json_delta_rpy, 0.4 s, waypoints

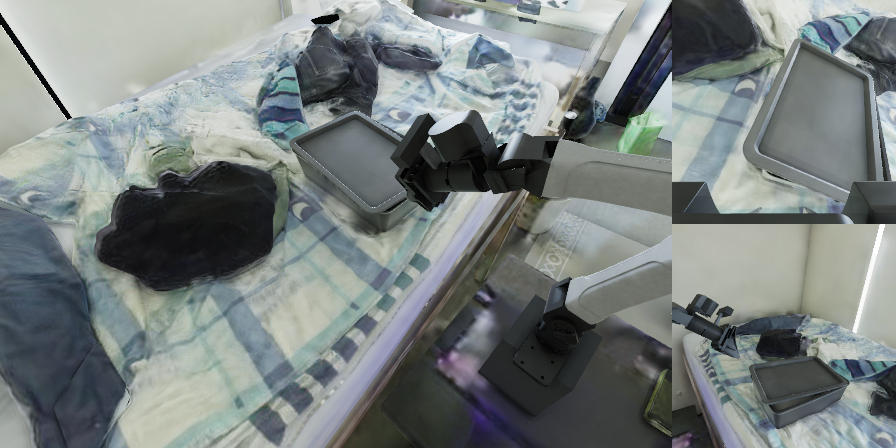R 346 31 199, 80 -8 -60, 15 -93 33, 35. Camera 70 500 722, 48 -43 -76, -70 -71 -4

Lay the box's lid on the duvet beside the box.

{"arm": {"position": {"x": 12.3, "y": 10.9, "z": -33.4}, "rotation": {"roll": -30.4, "pitch": -3.8, "yaw": 9.4}}}
